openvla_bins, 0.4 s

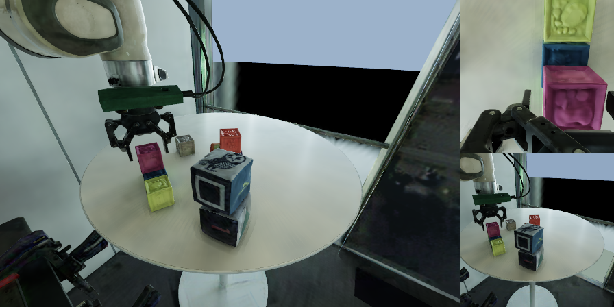R -207 4 456, -2 87 49, -87 23 -44, 79. Camera 324, 3 -87 -49

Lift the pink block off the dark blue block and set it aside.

128 129 128 128 127 128 217
